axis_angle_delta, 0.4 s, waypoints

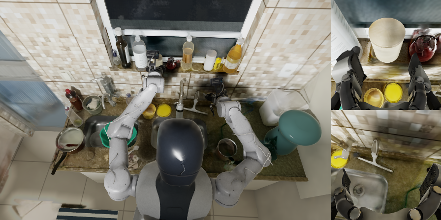R 557 -235 335, 81 13 -57, 16 -99 1, 121. L 674 113 448, 93 2 -37, 2 -100 0, 74. Camera -142 26 1286, 51 3 -86, 4 -100 0

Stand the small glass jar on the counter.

left position: 5.4 0.0 -2.6; rotation: -0.33 0.88 0.33 0.5; gripper: 7.4
